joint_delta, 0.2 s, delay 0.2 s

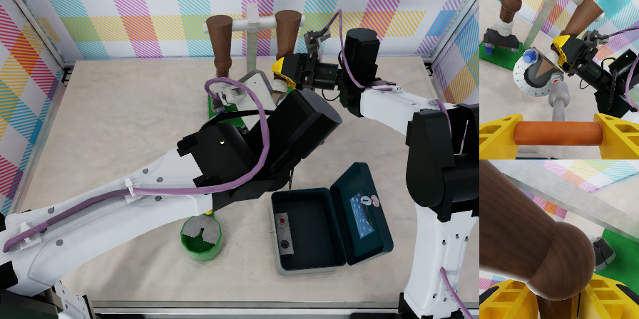R joints 9 128 91 20 -62 48, 530 -78 176, 31 94 -14, 38 -26 -89, 29. L joints -60 103 98 -37 -39 -72, 325 -63 271, 83 -19 -52, 17 -80 57, 64. Camera 1 -3 701, 49 2 -87, 0 -100 -2

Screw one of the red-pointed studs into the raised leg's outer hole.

R500500500500500500471 L514532514508521460489
